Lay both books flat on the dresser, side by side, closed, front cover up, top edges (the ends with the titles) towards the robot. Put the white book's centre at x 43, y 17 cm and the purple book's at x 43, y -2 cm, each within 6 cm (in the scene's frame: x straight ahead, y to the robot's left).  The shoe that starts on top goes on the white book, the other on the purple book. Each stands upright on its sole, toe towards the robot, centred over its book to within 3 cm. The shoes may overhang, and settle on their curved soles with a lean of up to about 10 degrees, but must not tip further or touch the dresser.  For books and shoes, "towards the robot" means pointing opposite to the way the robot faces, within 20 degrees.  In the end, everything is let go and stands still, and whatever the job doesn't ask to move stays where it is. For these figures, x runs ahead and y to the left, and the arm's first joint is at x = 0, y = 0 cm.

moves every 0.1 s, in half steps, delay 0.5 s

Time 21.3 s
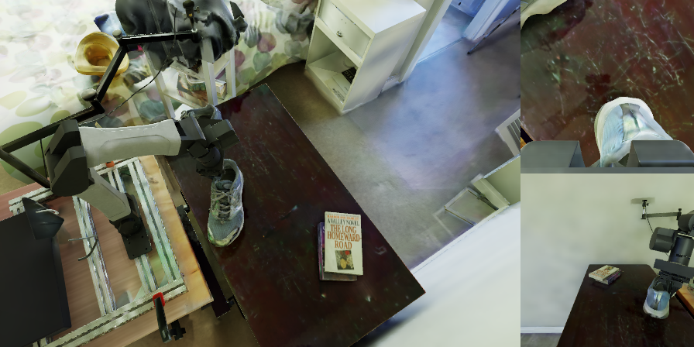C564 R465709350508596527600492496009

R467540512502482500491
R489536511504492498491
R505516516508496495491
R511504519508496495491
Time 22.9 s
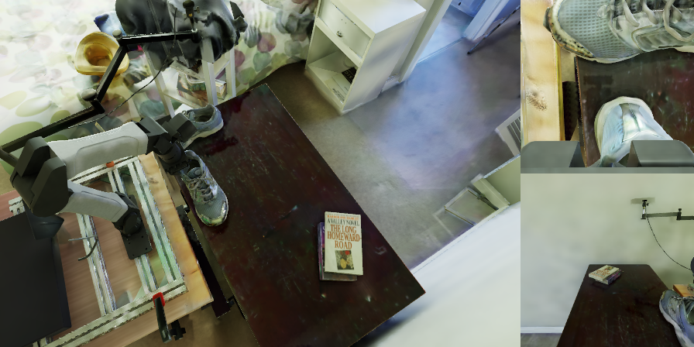C564 R439717357493596528590493544009

R496500500
hold
hold
hold
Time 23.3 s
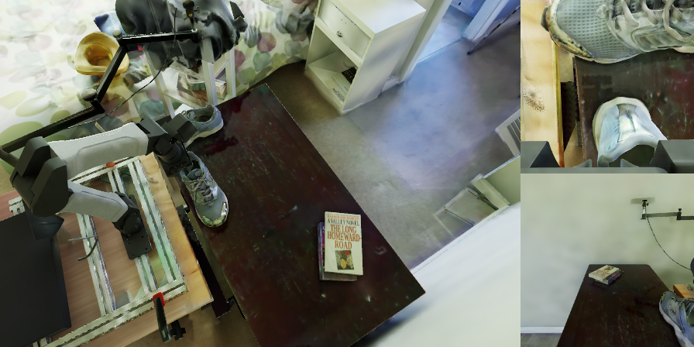C564 R440718358494595529589492544034

hold
hold
hold
hold
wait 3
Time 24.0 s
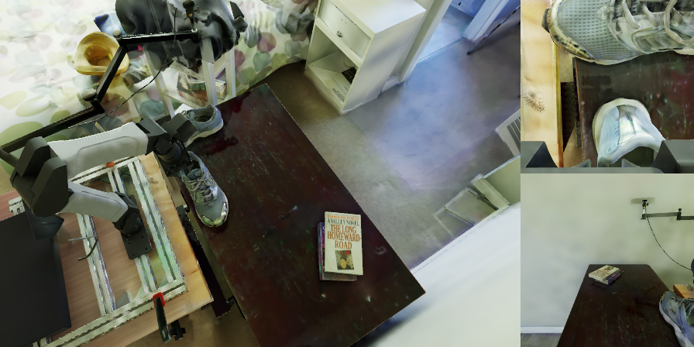C564 R439718358494595529589492545035

hold
hold
R500478496
R501454490
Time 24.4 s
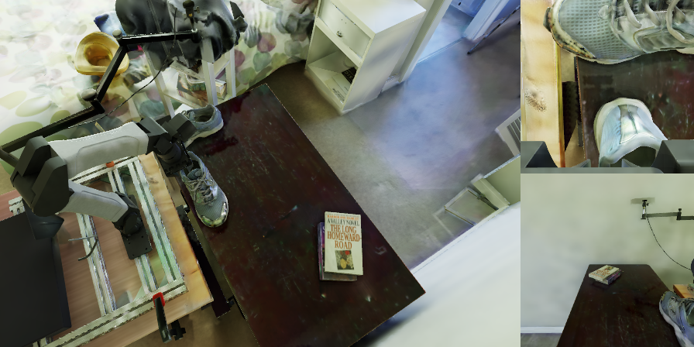C564 R439718358493596529589493545034

R503410482
R504380474
R531380462506518498500
R553400449508534501500
R590450440512560503500
R618484442516576501500
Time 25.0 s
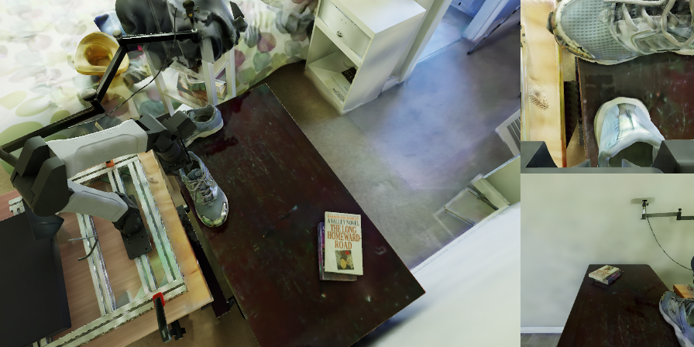C564 R439714358493596528589493545034

R640506449522586499500
R657506460527590492500
R673496463531594484500
R683492464532598478500
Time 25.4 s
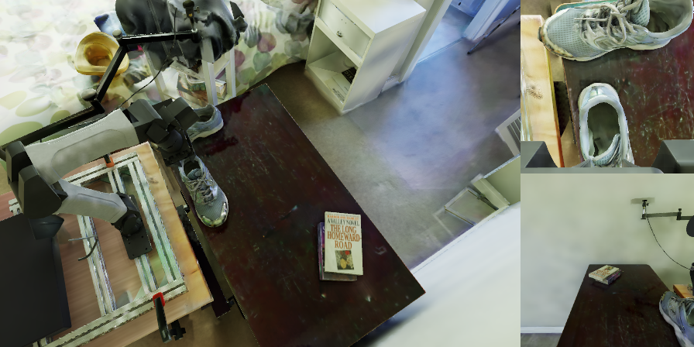C564 R449695354502594534594486532034

R683496454532598478506
R680502446531600480506
R677508432529600480514
R674510421527600480509
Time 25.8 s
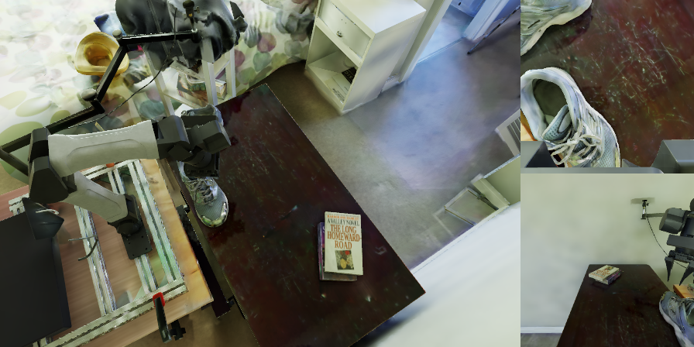C564 R469696343517592535598487487034

R670512415525598480515
R668514409525598480508
R658516410525594480513
R648516412523590480506
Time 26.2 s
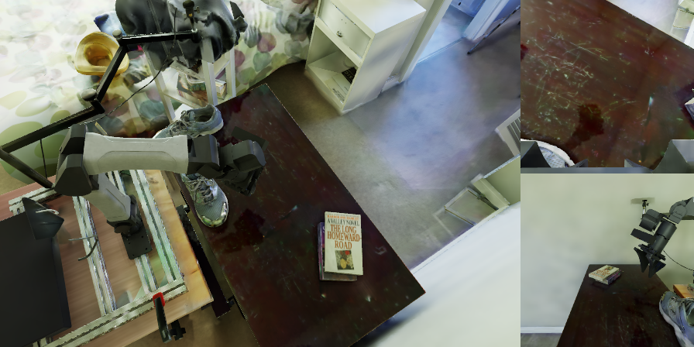C564 R495698335540586532579485441042

R621512424521580483510
R603510435517568485505
R573504451513552489506
R553504461511540491500
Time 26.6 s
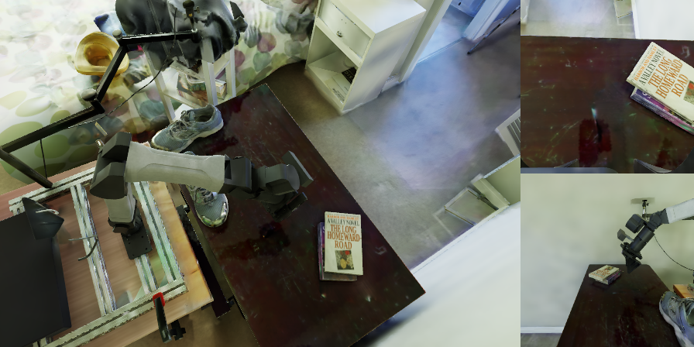C564 R520702323557581517542489410061

R528504472506526494500
R513506479504518496500
R509506483502512498500
R507506484502508498500
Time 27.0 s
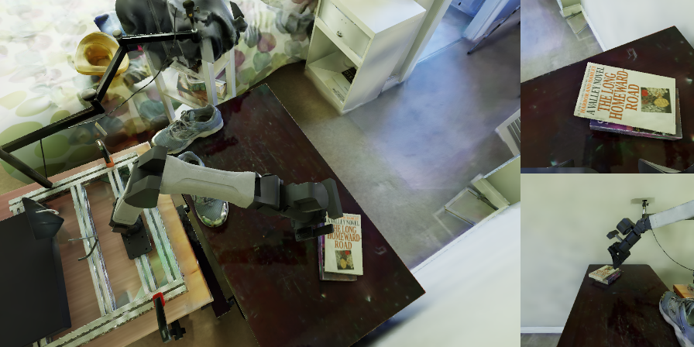C564 R538706313565576501506496400071

R507506486502506498500
R507508486
R507506486
R505504490
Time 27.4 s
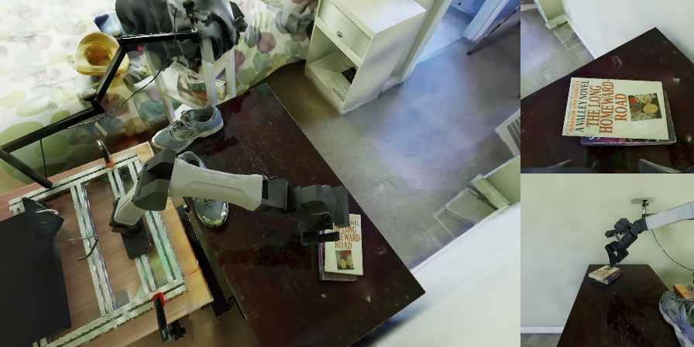C564 R542705310567574496495499400072

R504500496
R504496502
R502496504
R502498502
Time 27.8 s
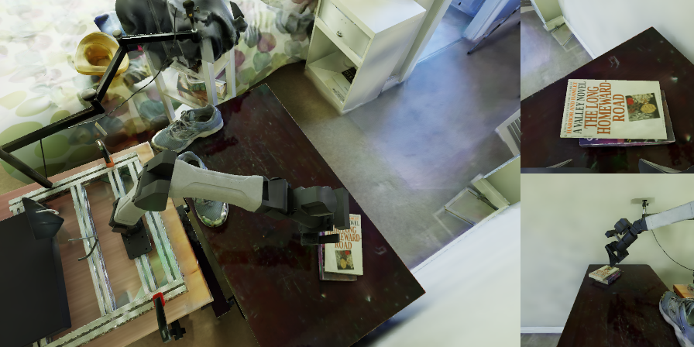C564 R543706309567574495493499400072

R500498502
hold
hold
hold
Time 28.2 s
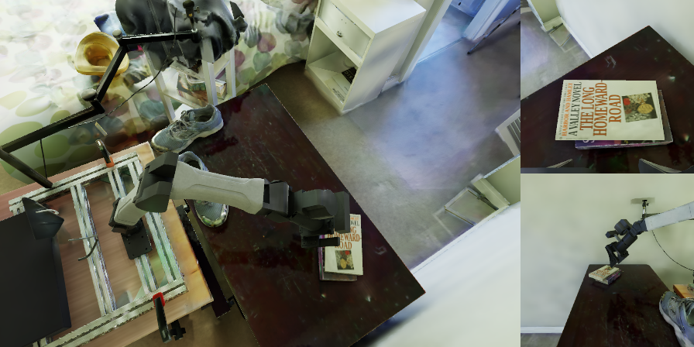C564 R543706308567574494491500400072

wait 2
R520498499498500494500
R542500497499500490500
R585500494497500480500
R615504490498500472500
R631508489496500468500
R635508487496500466500
R625510488496500468500
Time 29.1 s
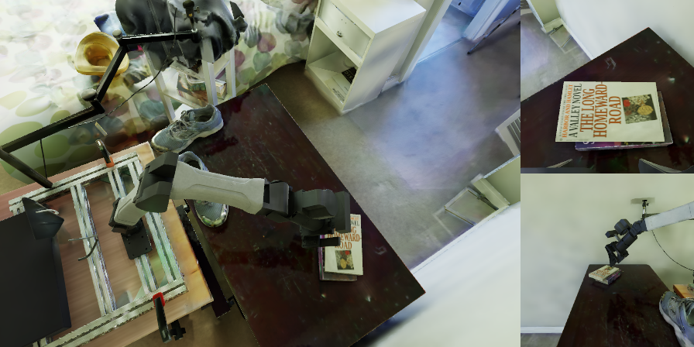C564 R545706308568573494491500400072

R611512489496500470500
R575536491497500482500
R547558493498500494500
R520580495500500504500
